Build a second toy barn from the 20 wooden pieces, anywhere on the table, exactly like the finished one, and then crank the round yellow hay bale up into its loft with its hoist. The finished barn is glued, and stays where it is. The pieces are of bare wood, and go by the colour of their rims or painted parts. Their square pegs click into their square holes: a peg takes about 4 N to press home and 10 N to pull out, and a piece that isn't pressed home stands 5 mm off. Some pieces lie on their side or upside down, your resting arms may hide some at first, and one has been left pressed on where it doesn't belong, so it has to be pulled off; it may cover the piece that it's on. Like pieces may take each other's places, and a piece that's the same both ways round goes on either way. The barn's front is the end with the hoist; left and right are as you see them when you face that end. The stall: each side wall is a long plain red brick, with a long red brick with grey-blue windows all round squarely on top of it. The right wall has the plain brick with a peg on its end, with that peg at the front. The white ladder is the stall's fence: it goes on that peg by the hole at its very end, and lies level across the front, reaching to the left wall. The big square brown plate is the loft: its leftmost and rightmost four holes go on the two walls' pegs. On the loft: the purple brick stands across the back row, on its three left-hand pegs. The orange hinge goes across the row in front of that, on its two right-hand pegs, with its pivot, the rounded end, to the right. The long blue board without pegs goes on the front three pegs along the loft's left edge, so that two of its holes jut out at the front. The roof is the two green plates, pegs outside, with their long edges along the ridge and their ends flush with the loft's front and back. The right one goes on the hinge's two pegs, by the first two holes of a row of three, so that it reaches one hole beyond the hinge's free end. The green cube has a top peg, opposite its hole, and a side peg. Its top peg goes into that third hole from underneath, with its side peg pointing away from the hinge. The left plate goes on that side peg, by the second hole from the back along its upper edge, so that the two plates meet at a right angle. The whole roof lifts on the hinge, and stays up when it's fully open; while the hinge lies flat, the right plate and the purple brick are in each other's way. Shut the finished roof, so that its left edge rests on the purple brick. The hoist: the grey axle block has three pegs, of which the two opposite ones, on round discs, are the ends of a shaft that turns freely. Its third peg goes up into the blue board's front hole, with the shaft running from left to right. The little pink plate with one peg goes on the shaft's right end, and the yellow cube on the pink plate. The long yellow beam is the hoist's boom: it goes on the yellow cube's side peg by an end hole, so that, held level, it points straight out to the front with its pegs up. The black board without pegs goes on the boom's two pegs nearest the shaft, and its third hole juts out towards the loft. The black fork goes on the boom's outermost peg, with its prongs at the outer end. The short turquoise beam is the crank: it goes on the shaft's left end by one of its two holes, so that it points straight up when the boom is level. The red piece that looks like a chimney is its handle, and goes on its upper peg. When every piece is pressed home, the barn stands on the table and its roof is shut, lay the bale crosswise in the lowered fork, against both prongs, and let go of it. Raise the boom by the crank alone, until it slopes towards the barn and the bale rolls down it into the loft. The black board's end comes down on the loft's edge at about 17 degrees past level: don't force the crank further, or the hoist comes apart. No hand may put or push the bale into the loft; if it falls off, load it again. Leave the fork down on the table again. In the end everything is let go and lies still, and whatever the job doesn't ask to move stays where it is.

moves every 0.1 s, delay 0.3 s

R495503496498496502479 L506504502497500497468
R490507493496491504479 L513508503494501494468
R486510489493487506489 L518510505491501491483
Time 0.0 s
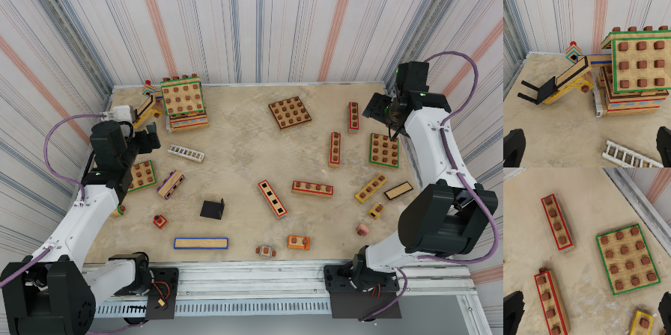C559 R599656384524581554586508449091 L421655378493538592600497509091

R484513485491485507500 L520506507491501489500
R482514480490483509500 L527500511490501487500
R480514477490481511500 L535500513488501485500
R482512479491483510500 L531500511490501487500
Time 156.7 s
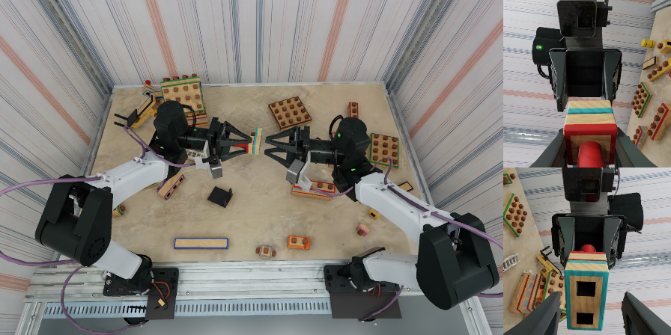C559 R512637349401499516502401511042 L500640351599503488495599484031

R486506517477503497500 L486505543491485505490
R484508521476504496500 L482508549490483506490
R484509523475506496500 L481507550491482507490
R484511522475507495500 L477507549491481508490
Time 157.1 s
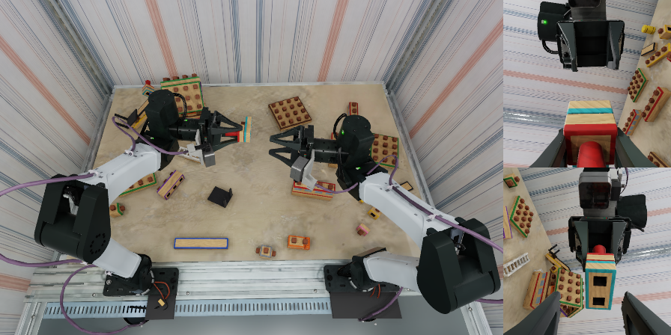C559 R511638349401503515500403523042 L496638359600505495494597478031

R483512522474507495500 L475508547490481508490
R484512521475507494500 L475511543490482508490
R483514521475507494537 L472513542490482508490
R483515519475507493537 L469514542489482509490
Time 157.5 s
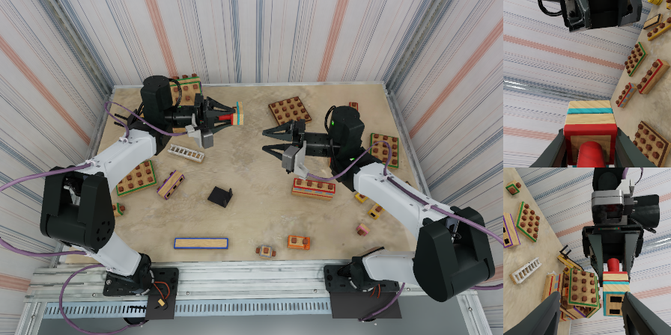C559 R507639354402509516499408540042 L490638373599511510493595469030

R484516517476507494519 L469512538490483508490
R483517517475508493500 L466514536490482509490
R482518517473508492500 L464517533489482510490
R484516515477507493500 L469516527490484509490
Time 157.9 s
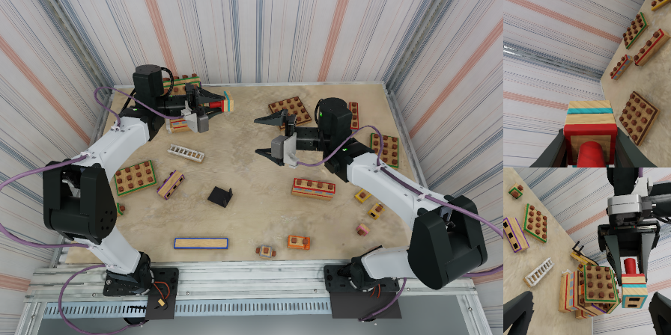C559 R502640357403516518497417555078 L483639385595519523492591459030

R483519514476508491500 L467519524489483511490
R482523513474509490500 L465523521488482512490
R478524513471510489500 L462526518486481514490
R479527512470511488500 L459530515485480515490
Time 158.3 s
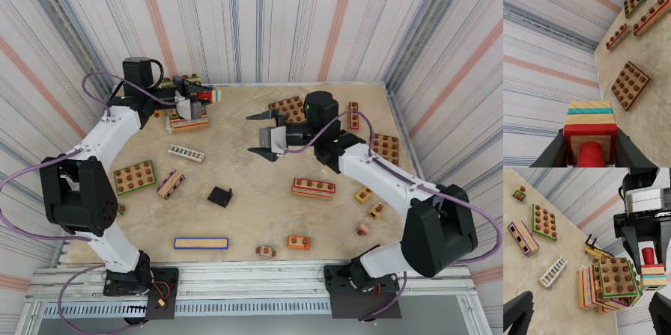C559 R498643361405524519496428569078 L474641393589528535492586449031

R480529510470512486500 L458533508484481516490
R481530508470512485500 L458534503484481516490
R482532505471513485500 L458533499483482517490
R484534503471513484500 L457532495483482517490
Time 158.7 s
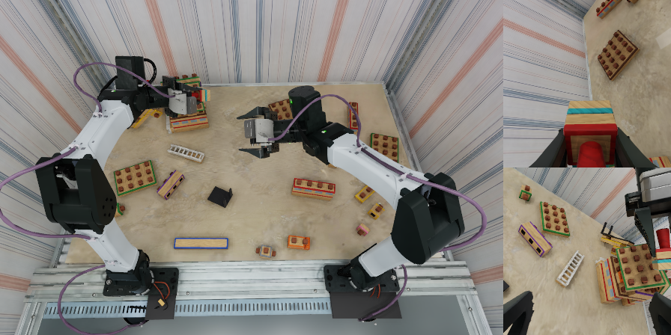C559 R491647363409537519495446584078 L464647397578544544492577437031

R486535500472514483500 L456529491484484518490
R486535499473514482500 L455529487483484518490
R488535496474514481500 L454526482483485519490
R489535494475514480500 L455524479483486519490
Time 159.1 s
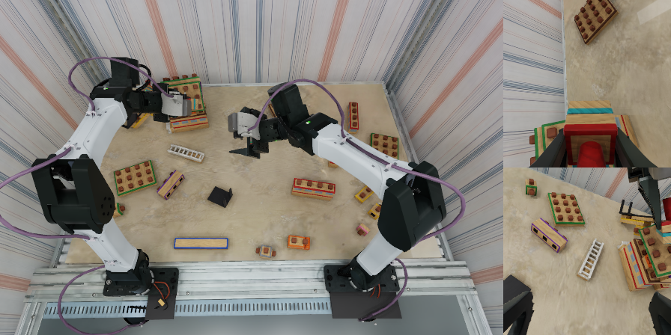C559 R485653363416551517498466594078 L454656395563562546493564423031

R492536492476515479500 L455521474482488520490
R494536490477515478500 L454519470482488520490
R498531492482512482500 L465512476487492515490
R500530490483512481500 L465512473486493515490
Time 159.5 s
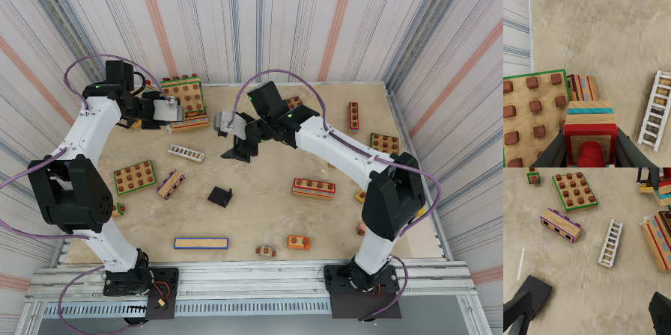C559 R481658362425564514504483599078 L444663391548577542495551414031

R501531489483513480500 L464509469485493516490
R500526491487511483500 L469506474488494514490
R501529487487511481500 L467505470487494515490
R504530485486512479500 L464504466485494516490
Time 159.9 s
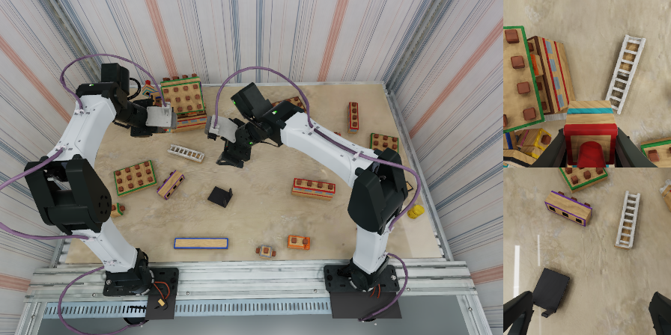C559 R479664359437577510513498599078 L434667383532589532497535406031

R502525489489511482500 L469501470487496514490
R505528485488512479500 L466499470486496515490
R509530482488513476500 L463500468483496516490
R510529481489513475500 L461503485483497514490
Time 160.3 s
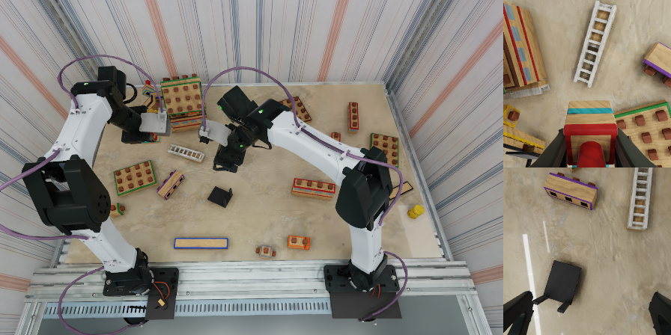C559 R477667356449585507521505598078 L426669376520596522499523403031

R512529479490513474500 L460509503484498512490
R514526481491512476500 L465513513486499509490
R515524484493512477500 L470518516488500507490
R517523484494511477500 L474518517490500506490
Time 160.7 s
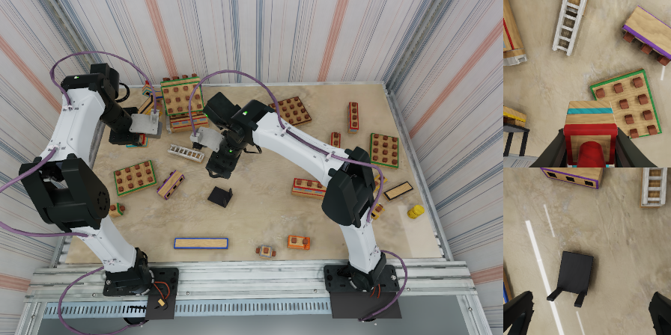C559 R477672351463593504530508595078 L417668375508599513501513401031

R516522484495511476500 L475519521492500505490
R514520486496508480500 L480516512492500504490
R513521487497508481500 L480522509493500504490
R514522487498507481500 L479525509493501504490
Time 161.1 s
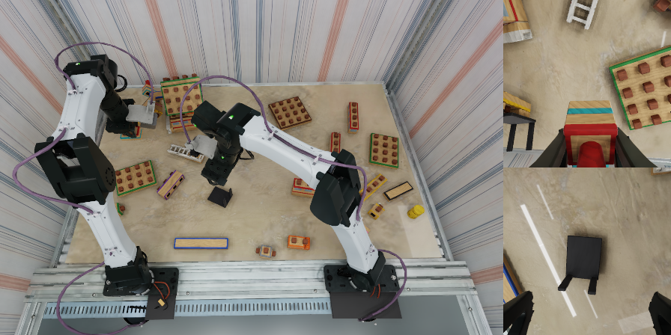C559 R478674347477597503539507592078 L411673386504600509502509400031

R510522488499507481500 L477530515494501504490
R509522489499506483500 L478528513494500504490
R509526491499504486500 L483535502493500503490
R509529495499503489500 L487537494493500503490
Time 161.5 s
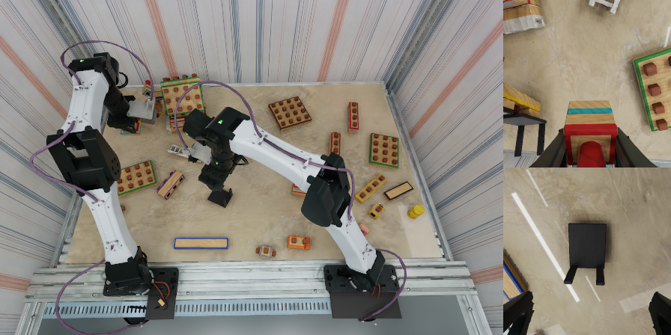C559 R478677344487599503544503590078 L407679394503600508502508400031

R508533497499502491500 L489540493494501503490
R506529498499501493500 L489534495496501503490
R503523499500501494500 L489530497498501503490
R502517500501501495500 L490527496498501503490
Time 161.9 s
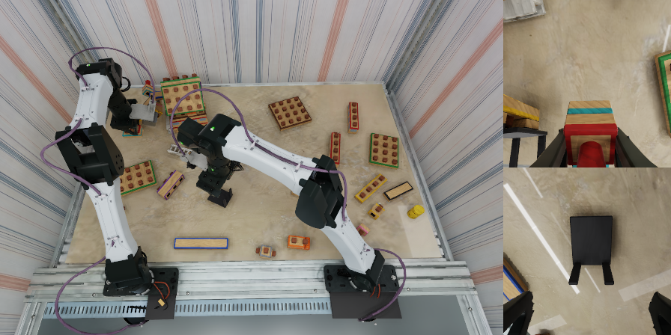C559 R480682342494600502546501589078 L405689395503600502502502400031

R503518499500501495500 L490526493497500503490
R505518498500501494500 L491521493497500503490
R506517498500501494500 L491518493497500503490
R505516498500501494500 L491516493497500503490
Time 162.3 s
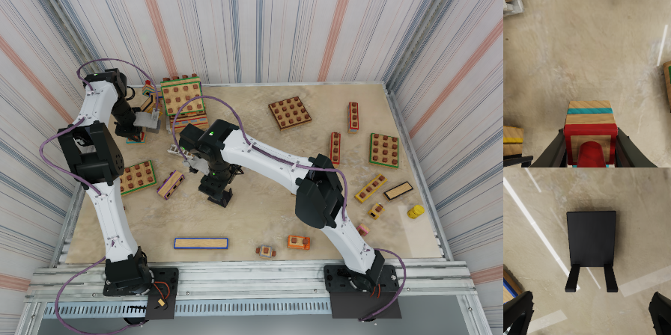C559 R480685342495600501546501589078 L405696395503600501502501400031

R506516497500501494500 L491516491496500502490
R506514498500501494500 L491515491496500502490
R505513498500501494500 L492515490495501502490
R504510499501501495500 L492517489495501502490
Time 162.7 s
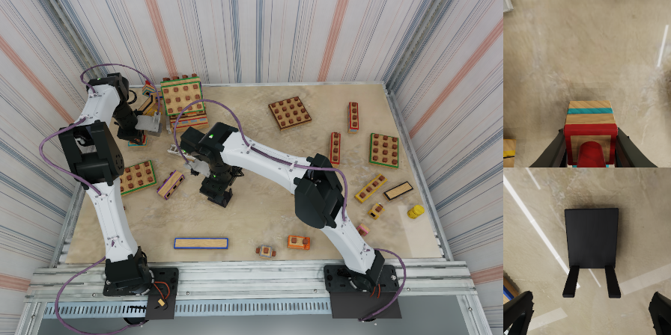C559 R480688341496600500546501589078 L405699395503600501502501400031

R504510499500501495500 L492517488494500502490
R505510498500501495500 L492517488494500502490
R505509498500501495500 L492514489495501502490
R504509498500501495500 L492514489495500502490
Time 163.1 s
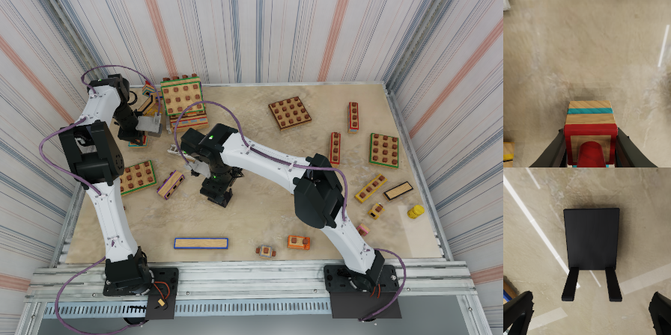C559 R480688341497600500546501589078 L405700395503600501502501400031

R504509498500501496500 L492514489495500502490
R503509498500500496500 L492512490495500502490
R504508499499500497500 L492512490495501502490
R503505499 L492510491496501502490
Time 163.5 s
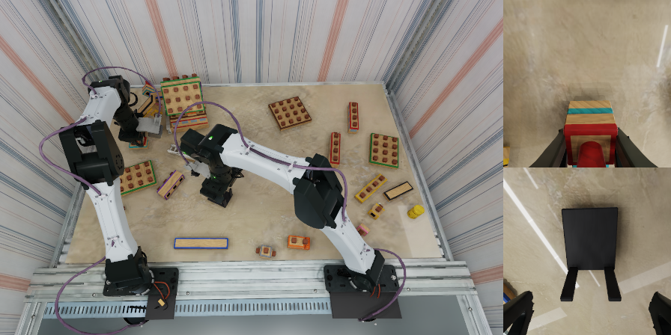C559 R480689341498600502547500588078 L405701394503600501502501400031

R502502499 L494509493496501502490
L497506496
L499503499
L499503499
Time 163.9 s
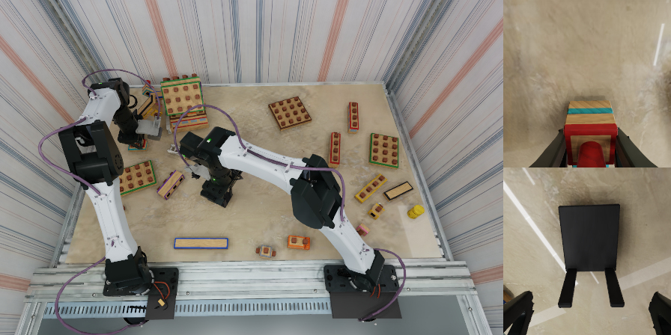C559 R481691341500600501547499588078 L403703392502600498502498400031

L500501499499500500490
L501500500
L501500500500499500514
L501500500500499500513
L501500500500499500512
L502498501
L502496501
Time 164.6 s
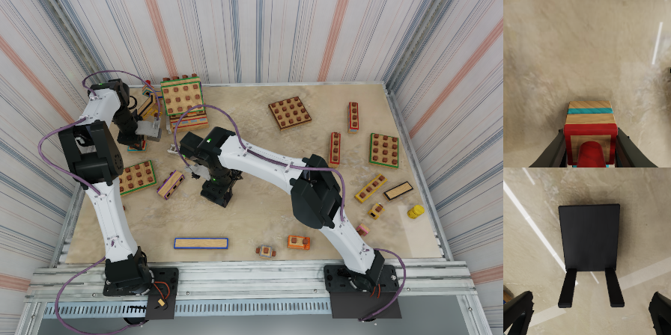C559 R481691341500600501547499588078 L403704392502600497502497400036

L502496501
R498507501500499500500 L502496501
R495515503501498502500 L501496501
R494521503501497502500 L501496501
R492524505501497503500 L501496501
R488515507502497504500 L501496501
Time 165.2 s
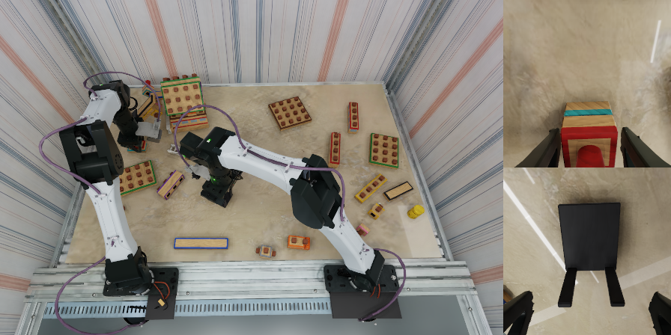C559 R482692340501600500547499588078 L403704392501600496502496400042

R488513507503497505500 L501496501
R489512506503497505500 L501497501
R490512505502498505500 L501497501
R490507506503498505500 L501497501
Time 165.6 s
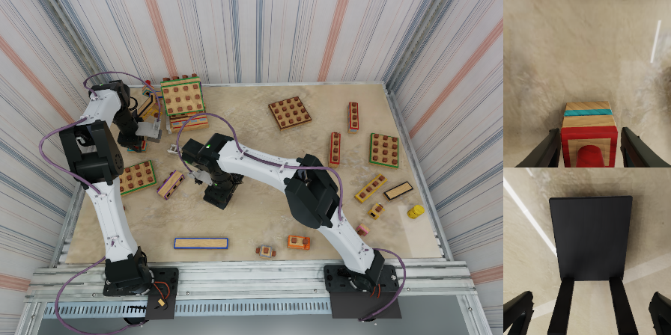C559 R482698340504600499546499589078 L403704392501600496502496400042

R490507506503498505500 L501497501
R491508505502498504500 L501497501
R492507505502498504500 L501497501
R492508504502498504500 L501497501
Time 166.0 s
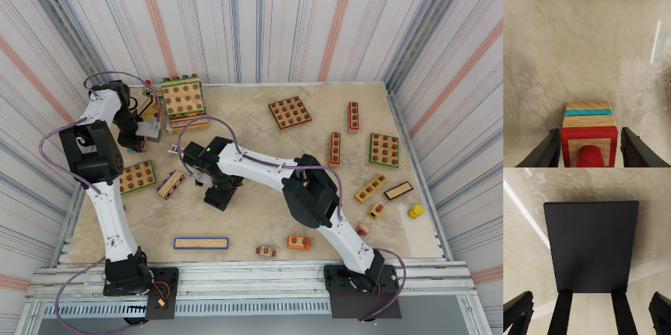C559 R482701340503600499546499589078 L403704392501600497502496400042

R493509503502498503500 L501497501
R493507504502498503500 L501497501
R492505505502498504500 L501497501
R492503505502498504500 L501497501
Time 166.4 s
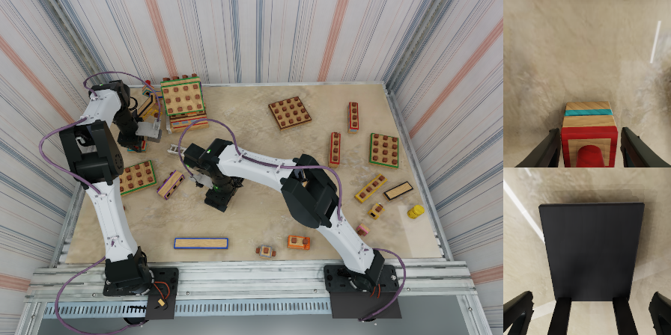C559 R482703340504600499546499589078 L403704392501600497502496400042

R492503505502498504500 L501497501
R492502504502498504500 L501498501
R492502504502498504500 L501498501
R493501504501498503500 L501498501
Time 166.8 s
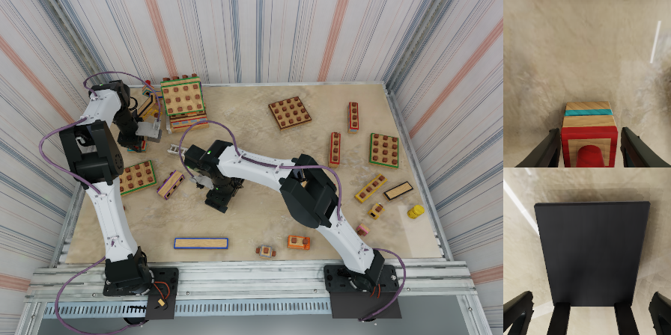C559 R483704340504600499546499589078 L403704392501600497502496400042

R495500503
R496499502
R496499501
R497499500
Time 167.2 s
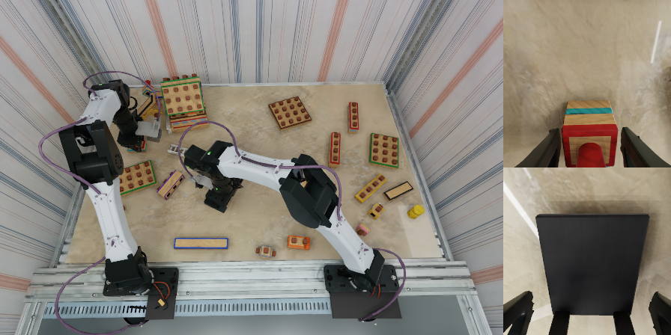C559 R481705341502600500544499590078 L403704392501600497502497400042

R498498500
R498497500
R498497501
R498497501
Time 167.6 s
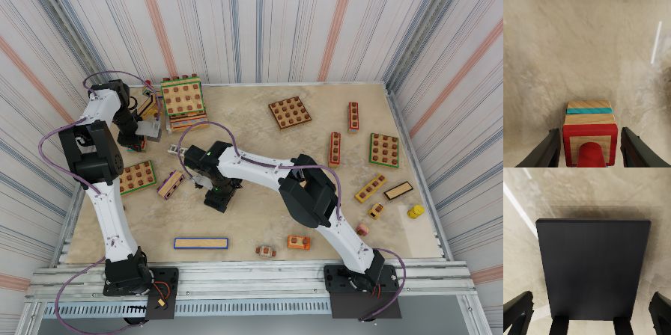C559 R481705341502600500543499590079 L403704392501600497502497400042

R498497501
R499498500
hold
hold
R501499499500501500460
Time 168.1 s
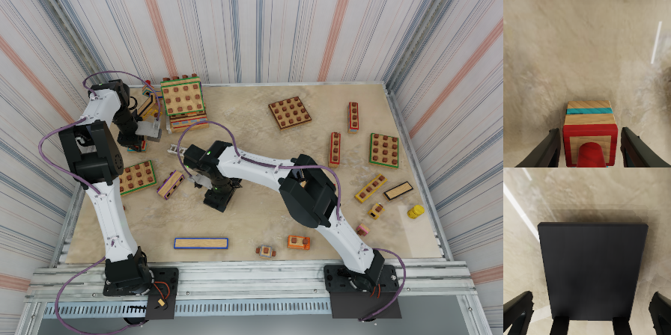C559 R480705341501600501543499590079 L403704392501600497502497400042

R501499499500501500460
R501500499500501500460
R501500500500500500460
R501500500500500500460
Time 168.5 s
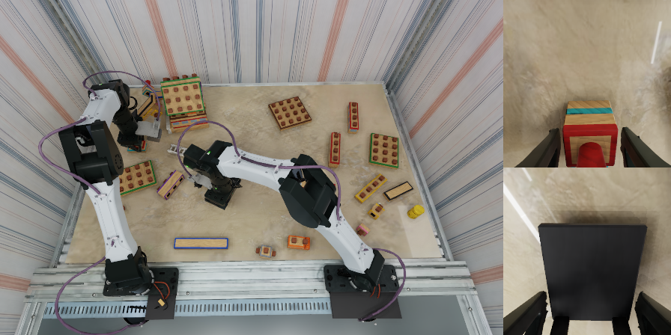C559 R480705341501600501543499590055 L403704392501600497502497400042

R501500500500500500460
R500500499
hold
hold
